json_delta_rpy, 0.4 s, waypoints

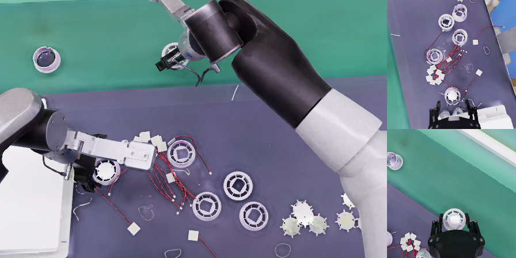R 566 21 66, 28 24 -93, 55 -83 -5, 57. L 350 181 71, -5 -20 -98, -97 24 0, 69. Camera 172 13 976, 25 -2 -97, -7 -100 0

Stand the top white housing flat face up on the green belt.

{"right": {"position": {"x": 6.4, "y": 6.0, "z": -23.7}, "rotation": {"roll": -1.1, "pitch": -0.3, "yaw": 0.2}, "grip": 0.68}, "left": {"position": {"x": -2.3, "y": 0.0, "z": -2.1}, "rotation": {"roll": 0.9, "pitch": -0.1, "yaw": -0.2}}}
